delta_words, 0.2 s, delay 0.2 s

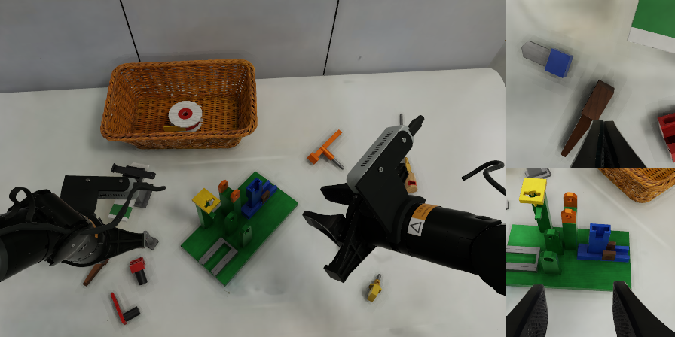R 90 471 230, -64 59 49, 58 -5 81, 37. L -249 615 225, -14 96 23, 99 12 10, 0. Camera 684, 0 85 52, 100 0 0

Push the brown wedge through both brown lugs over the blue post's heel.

R right 0 tipaway 0 close 1 L left 1 down 7 near 1 tipaway 0
